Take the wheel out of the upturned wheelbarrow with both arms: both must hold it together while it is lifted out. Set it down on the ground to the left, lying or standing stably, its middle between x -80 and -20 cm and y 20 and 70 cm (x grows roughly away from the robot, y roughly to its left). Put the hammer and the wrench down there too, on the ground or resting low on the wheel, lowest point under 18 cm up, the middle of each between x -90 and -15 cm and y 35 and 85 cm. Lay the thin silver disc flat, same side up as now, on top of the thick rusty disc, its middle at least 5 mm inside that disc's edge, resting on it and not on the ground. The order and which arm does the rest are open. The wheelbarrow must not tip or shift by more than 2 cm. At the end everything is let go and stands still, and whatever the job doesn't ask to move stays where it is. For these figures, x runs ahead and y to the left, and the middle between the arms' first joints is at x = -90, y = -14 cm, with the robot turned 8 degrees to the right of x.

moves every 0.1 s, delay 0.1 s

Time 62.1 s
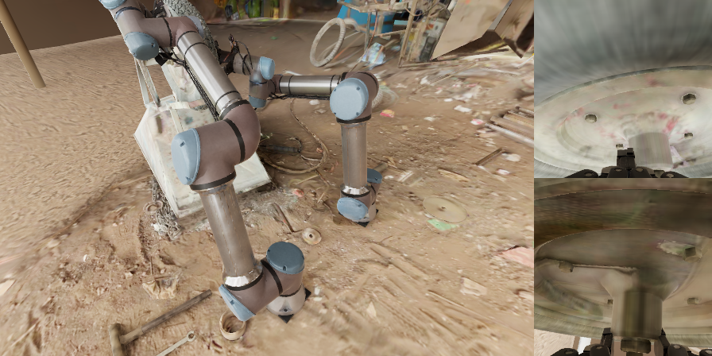C536 R427552540407492536501402480037 L409542519510556582541573446001

R519478484499496503463 L515478490505499505500
R522470479499496503463 L518471485506497507500
R521465477498496504490 L519467482507496508500
R521462476498496504490 L521464479507496509500
R520461474498496503490 L521463477507496509500
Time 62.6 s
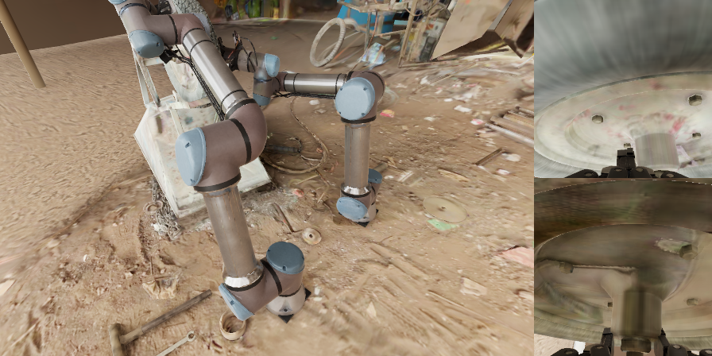C536 R432547536406491533503402482037 L413536516505552585538578450001

R519460473497495503490 L520463476507496508500
R518459472497495503490 L519463475506496508500
R517458471497495503490 L519463475506496507500
R515457470498495502490 L517463474505495507500
R514458469498495502490 L516464473505495507500
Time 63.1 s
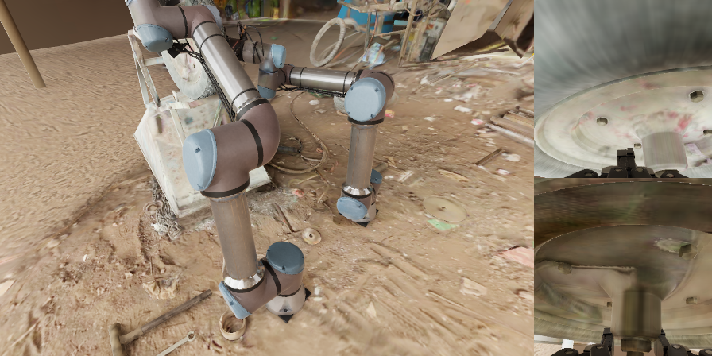C536 R437538529405491529505401486037 L419525508497547588533584457001

R512458467498495502490 L514464472505495506500
R511458466498495502490 L513465472504496506500
R510461467498495501490 L511468474504496505500
R509464470498495501490 L510472476503497504500
R507472476499496501490 L507480483502498503500
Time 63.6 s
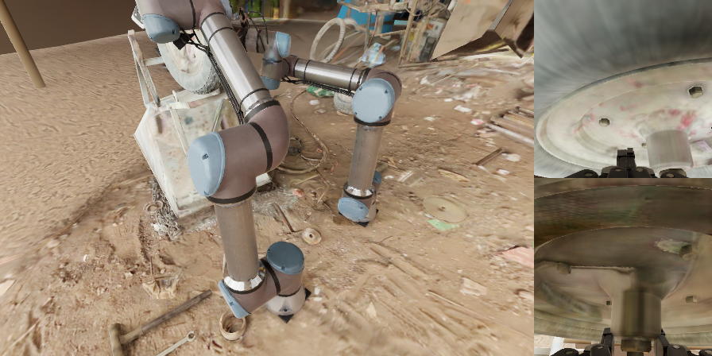C536 R439528521404491526506401489037 L423514500489542590529588463001

R506479482500497501490 L506487489
R505484488 L504493495
R504488491 L503497498
R504490493 L503499500
R504491494 L503500501
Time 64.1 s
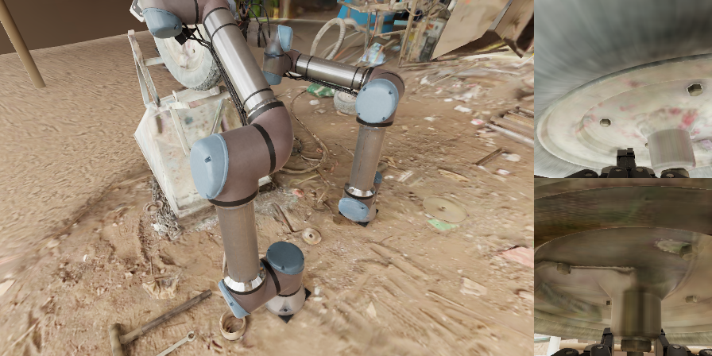C536 R440524518403492524506401491037 L424510496486540590528589465001

R504491494 L502500501
R504491494 L502500502
R504492494 L502501502
R504492494 L502501502
R503492494 L502501502
R503492494 L502501502
R501489489 L500498496
R499485483 L497496490501501499500
R494479470503499501490 L492490477501500498500
R490474459504499501490 L488486465502500497500
R485471442505498500490 L483484448501499496500
R481469428505497500490 L479482433501499495500
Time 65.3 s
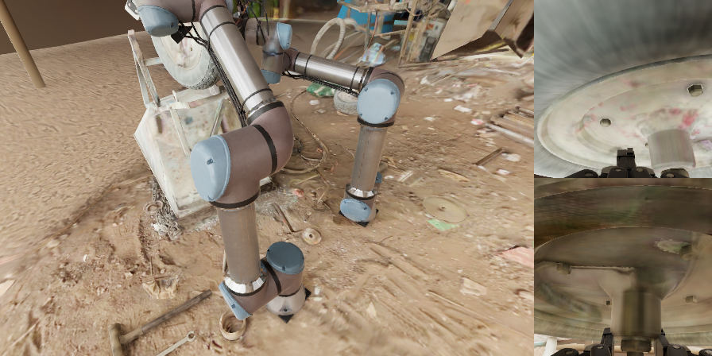C536 R438522513403492523506401489037 L422508491486539591529589466001

R479473415505496500490 L478486419500498494500
R478479406504494500490 L479491409499497494500
R480490401503492500490 L483501403496494492500
R482500398501490500490 L487510400494491490500
R485512398500487499490 L492520399492489488500
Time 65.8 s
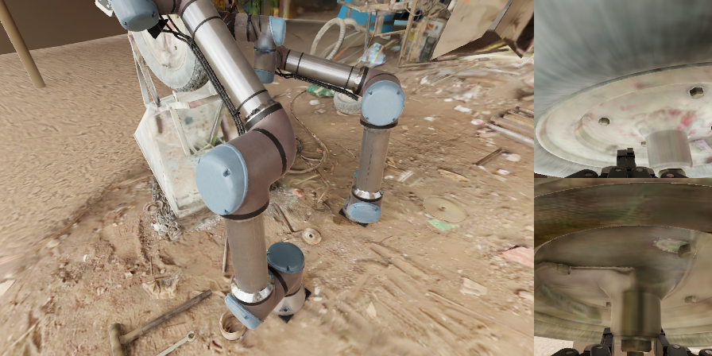C536 R431517489402492519505401486037 L415504466485541590535587466001

R487520399499485499490 L496528400491487486500
R490530402499485499490 L500537402491487485500
R493537404499485499490 L502544405491487485500
R496547408499486498490 L505553410491488485500
R500554412499487498490 L508560415492489486500
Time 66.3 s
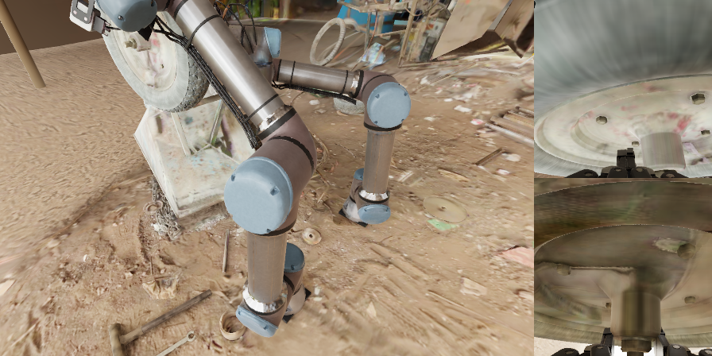C536 R427525461400495506504401487037 L413513436479551583551578465001

R502562419499489498490 L510568422493491487500
R504568424499489499490 L511574427494492488500
R503574431499490499490 L510580435495492489500
R500500500500500500490 L500500500500500500500
R500500500500500500490 L500500500500500500500
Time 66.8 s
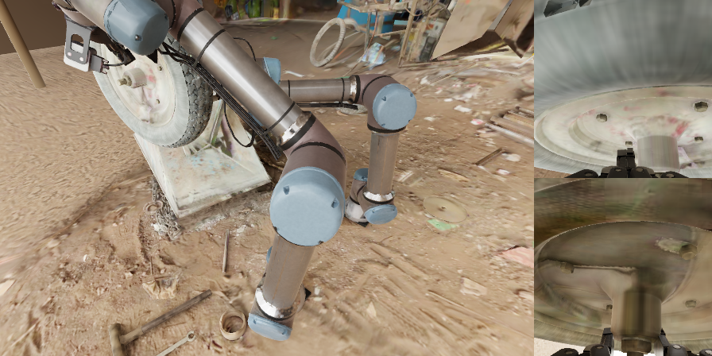C536 R426543440400497497503401489037 L415530415478560577563569465001

R502494504 L498488508
R503497500 L497490506
R503498497 L498494503
R503498497 L499497502
R503497497 L500498502
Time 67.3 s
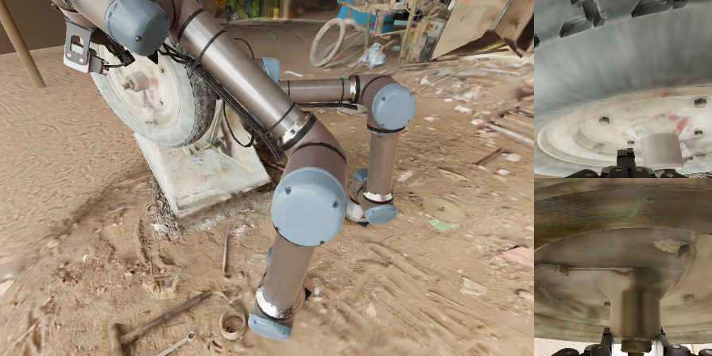C536 R426543441400498498503401489037 L415529415477560577563569465001

R503497498 L500498502
R503496498 L500499502
R502496498 L500498501
R502496498 L500498501
R502496498 L500498501
R502501494 L501504497
R502506490499498500490 L501509493499499499500
R502517482499497500490 L502519485498498498500
R501525476498496500490 L503526479498497498500
R501532472498495500490 L503533475497496497500
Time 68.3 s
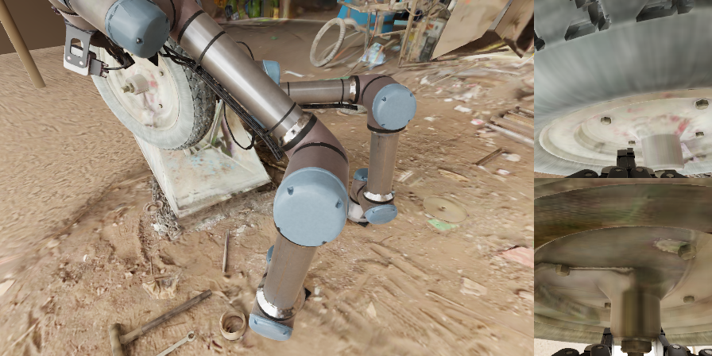C536 R426545440400498497502401490037 L415531414477560576563569465001

R500536470497494500490 L503538472497495497500
R499539470497494500490 L502541473497495497500
R498541471497494499490 L501543474497495497500
R497543473498494499490 L499545477497496497500
R496544476498494499490 L498546479497496497500
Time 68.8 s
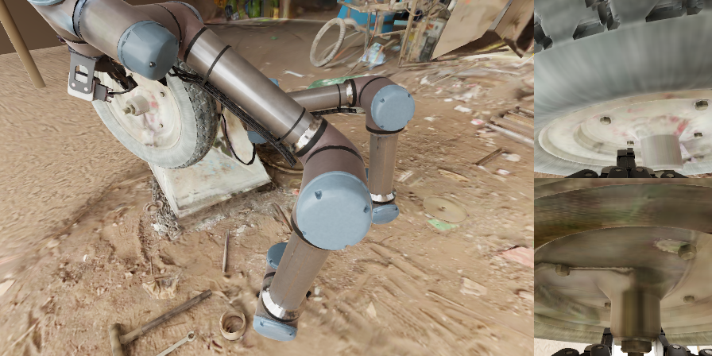C536 R425557432400499492502400493037 L415543406475564573567566466001

R495545478498495500490 L497548482498496497500
R494546480498495500490 L496548484498496497500
R494547482498495500490 L496549486498496497500
R494547483499495500490 L496550487498496497500
R494547484499495500490 L496550488499497497500
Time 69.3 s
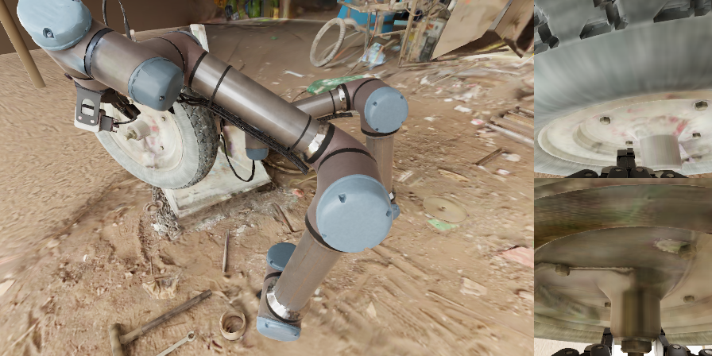C536 R423572426401500487500400495037 L414557400474567570571562467001

R494547485499495500490 L496550489499497497500
R494547486499495500490 L496550490499497497500
R495547486499496500490 L496551490499497498500
R495548487499496500490 L496551491499497498500
R495548487499496499490 L497551492499497498500
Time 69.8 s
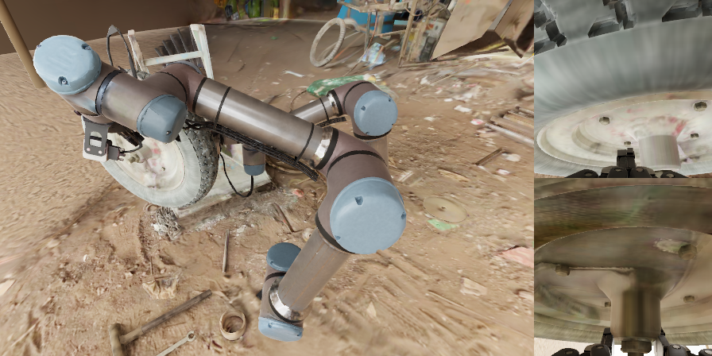C536 R420588423401501484499400496037 L412572397473569568574560469001

R495548488499496499490 L497551492499497498500
R496548488499496499490 L497551493499497498500
R496548489499496499490 L497551494499498498500
R496548489499496500490 L497552494500498498500
R496548490499496499490 L496552495500498497500
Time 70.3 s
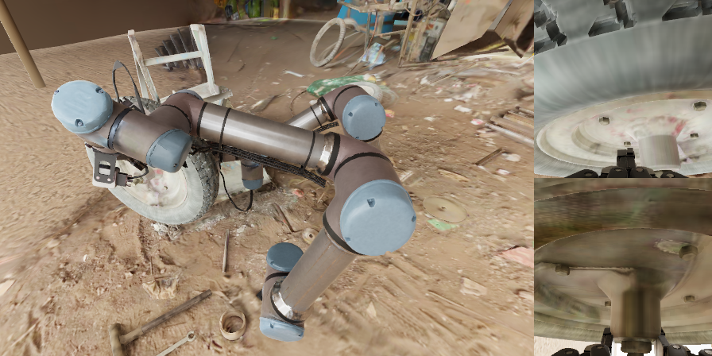C536 R418603420402503481498400497037 L411588394472570566576558470001

R496548490499496499490 L496552495500498497500
R496548491500496499490 L496552496500498497500
R495547492500496499490 L496552497500498497500
R495547492500496499490 L495552497500498497500
R494547493500496499490 L495552498500498497500
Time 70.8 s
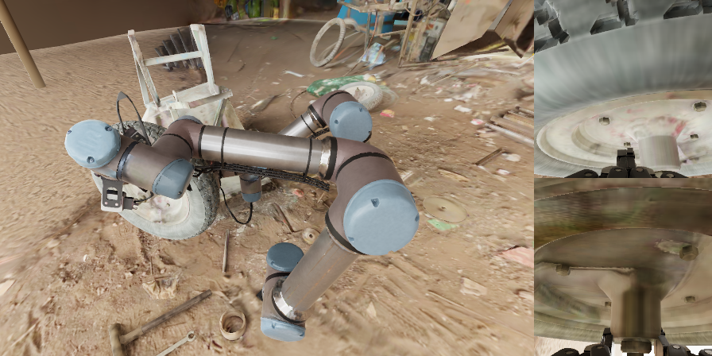C536 R417619419403505478496400497037 L410603392472571565578556472001

R494547493500496498490 L494553498501498497500
R494548494500497498490 L493554499501498497500
R494548494500497498490 L494554499501498497500
R494548495500497498490 L494553500501498497500
R495547495500497498490 L494553500
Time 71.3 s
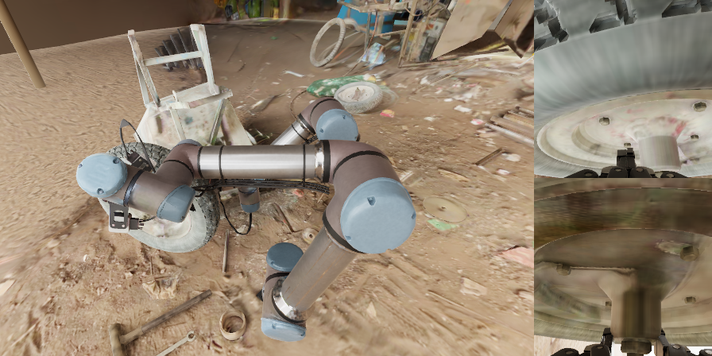C536 R415635418403508475493400497037 L408619391473572564580554474001

R495547495500497497490 L495553500
R496548495499498497490 L495554500
R497548495499498497490 L496554500
R498546495499498497490 L497552501
R499544496 L497550501
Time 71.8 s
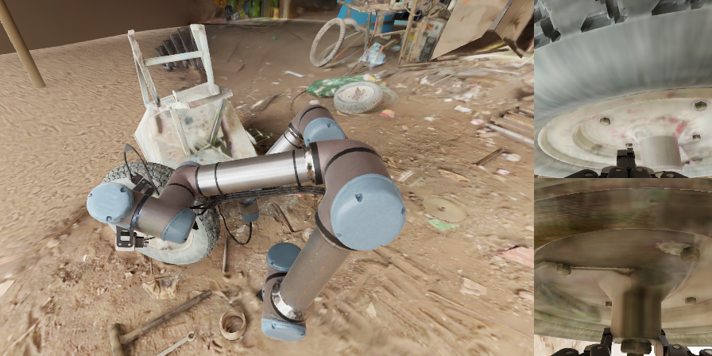C536 R413651417404511474489401498037 L406635391473572564581553475001

R499538496 L498543502
R500532496499499499490 L499537502
R500524496 L499529502
R500517496 L499523502
R500511496500499500490 L499517502
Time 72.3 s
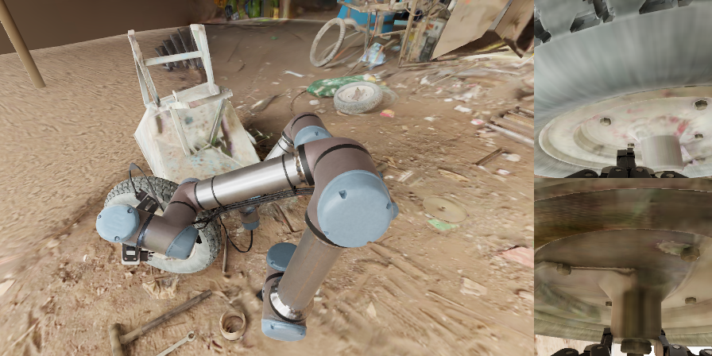C536 R413663417405514473486401498037 L406648390473572564581553475001

R500507497 L499513502
R500503497 L500509502
R500503496 L501508501
R500503496 L501505501
R500500500500500500490 L500500500500500500500
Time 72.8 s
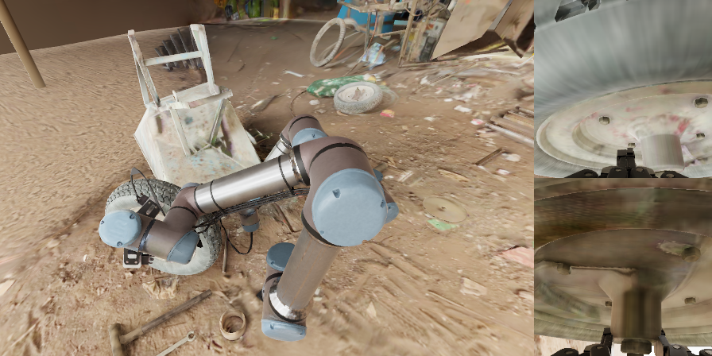C536 R413665417404513474487401498037 L405650391472572564581553475001

hold
R500499501 L500500499
R500499502 L500499498
R501499502
R501498503
R500497503
R500497503
R499497503
R499497502
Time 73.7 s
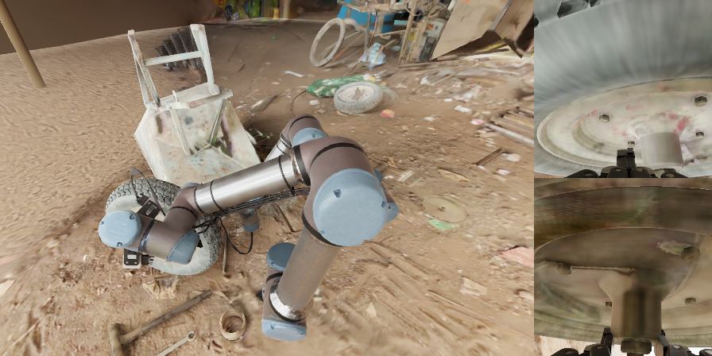C536 R413665417405513473486401499037 L405650390472572564581553475001

R499497502
R499497502
R499497502
R500497502
R499496501 L499501499
R499496500501500500490
R499495498 L499502499501500500500
R498495497502500500490 L500502499
R498494496 L500502499502500500500
R498494495 L500502499
R498494495502500501490 L501502499
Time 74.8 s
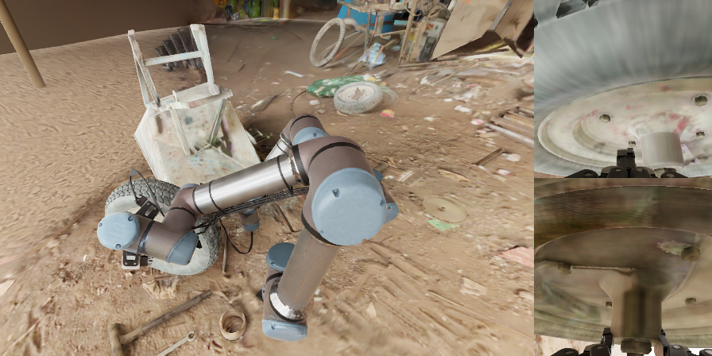C536 R412665417405515474485401498037 L405650390472571565581554476001

R498494495 L500502499502500499500
R498494495502500501490 L500502498
R499494495 L500503499
R499494495502500500490 L501503499502500499500
R499494495 L501502499
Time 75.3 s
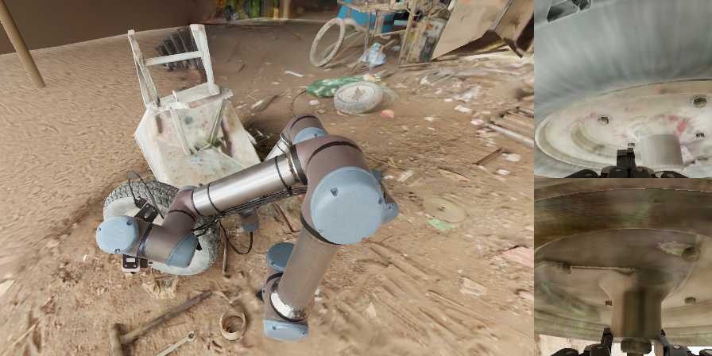C536 R412665416405515474485401496037 L405651389473570566581554477001

R499494495 L501502499
R499495496 L501502500
R500495496 L501502501
R500495496 L501501501
R500495497 L501501501
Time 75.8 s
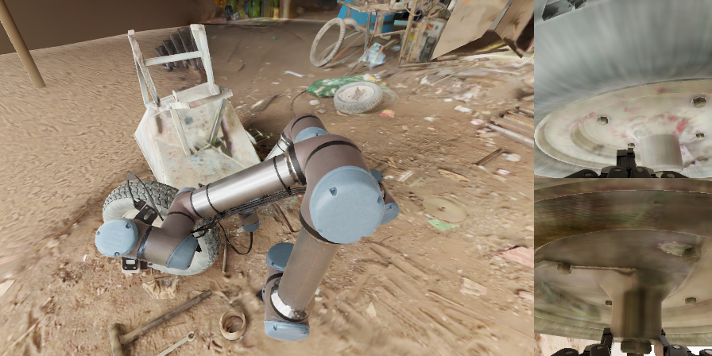C536 R412665415405516475485401495037 L404651389473569567581554477001

R500495497 L501501501
R500495497 L501501501
R500495497 L501501501
R500495497 L501501501
R500495497 L501501501
R500495497 L501501501
R500495497 L501501501
R500495497 L501501501
R500495497501499501533 L501501500
R500495497501499501533 L501501499
R501495497501499501533 L500501497
R501495498500499501533 L499501495
R503495500500499501531 L498501492
